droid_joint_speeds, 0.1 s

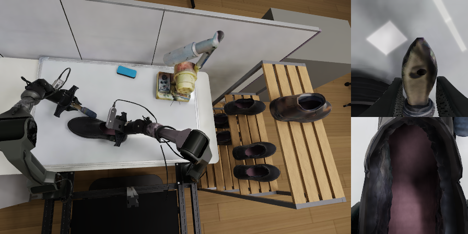R joints 53 107 -56 62 15 -83, 225 74 101, 14 60 -78, 98 -21 1, 74. L joints 5 114 -69 -29 54 -33, 362 244 68, 0 -41 -91, 82 -52 23, 25. Camera 2 7 1057, 27 -25 -93, -9 -97 24

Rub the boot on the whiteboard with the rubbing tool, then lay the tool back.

[0.00, 0.00, 0.00, 0.00, 0.00, 0.00, 0.67, -0.26, -0.02, 0.03, -0.01, -0.03, -0.10, 1.00]
